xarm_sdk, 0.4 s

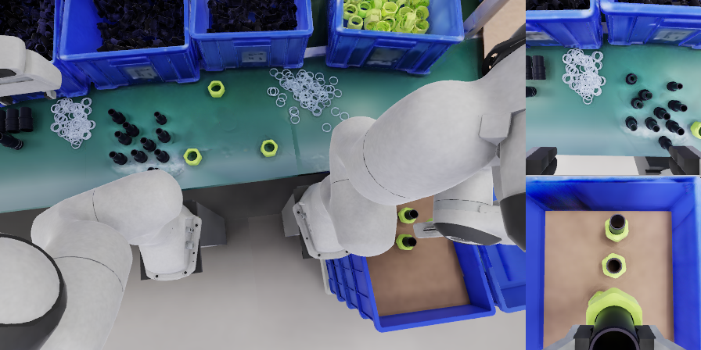R -101 -515 85, 0 -1 -100, 0 -100 1, 29. L 279 424 303, 0 0 -100, 2 -100 0, 78. Camera -81 -36 865, 22 -3 -97, -12 -99 0
right.set_servo_cartesian([-101.3, -515.5, 84.8, 179.6, -0.1, 0.1])
right.set_gripper_position(311)
left.set_servo_cartesian([279.0, 424.0, 303.3, -179.8, 0.1, 1.4])
left.set_gripper_position(850)

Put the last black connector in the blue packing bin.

right.set_servo_cartesian([-169.9, -492.9, 74.0, 179.7, -0.1, 0.5])
right.set_gripper_position(191)
left.set_servo_cartesian([279.1, 424.1, 303.0, -179.8, 0.1, 1.4])
